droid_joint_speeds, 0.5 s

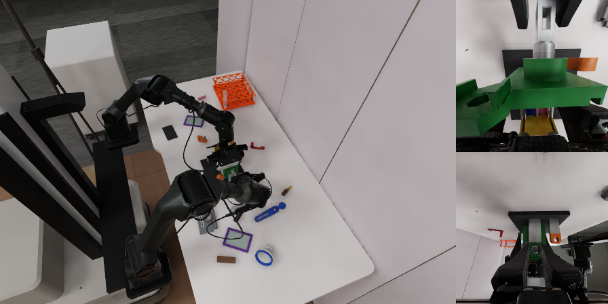R joints 4 120 -70 61 58 54, 368 -105 90, -1 76 -65, -100 -2 0, 20. L joints -39 135 -107 -5 59 53, 373 -12 45, 2 -13 -99, -100 -2 -1, 74. Camera 134 -627 959, 22 58 -78, 93 -36 0

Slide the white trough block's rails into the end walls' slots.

[-0.02, 0.00, -0.01, -0.01, 0.02, 0.00, 0.82, 0.00, 0.00, 0.00, 0.00, 0.00, 0.00, 0.25]
